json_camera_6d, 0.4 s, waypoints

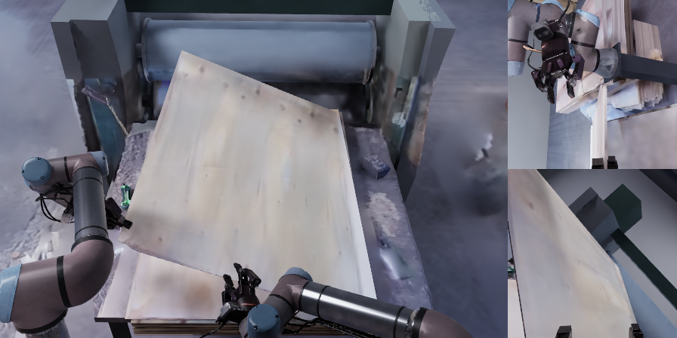R -59 294 1379, -32 -58 75, 62 -72 -30, 44. L -379 168 1450, 88 48 4, -40 68 61, 4. Camera 1494, 1 -75 -66
{"right": {"position": [-0.059, 0.294, 1.379], "rotation": [-0.715, -0.368, -0.594, 0.621, -0.725, -0.299], "gripper": 0.044}, "left": {"position": [-0.379, 0.168, 1.450], "rotation": [-0.268, 0.552, -0.790, -0.396, 0.684, 0.613], "gripper": 0.004}}

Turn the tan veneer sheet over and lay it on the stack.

{"right": {"position": [-0.064, 0.282, 1.368], "rotation": [-0.829, -0.472, -0.301, 0.553, -0.609, -0.568], "gripper": 0.044}, "left": {"position": [-0.312, 0.070, 1.361], "rotation": [-0.246, 0.523, -0.816, -0.553, 0.615, 0.562], "gripper": 0.000}}
